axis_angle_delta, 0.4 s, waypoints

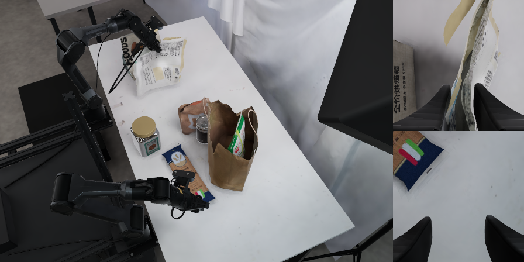R 202 -337 181, 48 -2 -88, 64 -68 37, 45. L 346 399 232, 46 12 -88, 20 -98 -3, 20. Camera 23 -745 1217, 24 53 -81, 91 -41 0

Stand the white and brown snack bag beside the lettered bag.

right position: -1.0 -1.6 -3.0; rotation: -0.62 0.50 0.61 12.4; gripper: 4.5
left position: -1.5 3.0 -0.5; rotation: 0.29 -0.31 0.90 3.0; gripper: 0.0
